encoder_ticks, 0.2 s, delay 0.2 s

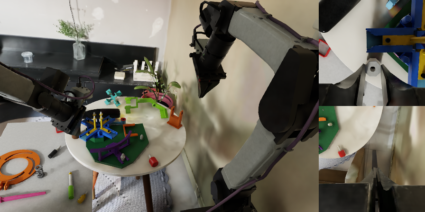R joints 2 78 85 -72 1 1, 270 -302 238, 42 0 -91, 1 -100 0, 1. L joints -28 107 59 -3 10 12, 373 84 30, 47 -45 -76, -70 -72 -1, 26. Camera -269 -20 560, 80 -24 -55, -21 -97 11
2073,2933,3015,1224,2059,2065,1,1725,3266,2725,2016,2161,2189,26

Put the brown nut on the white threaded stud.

2073,2933,3015,1224,2059,2065,2,1711,3199,2796,1875,2129,2147,0
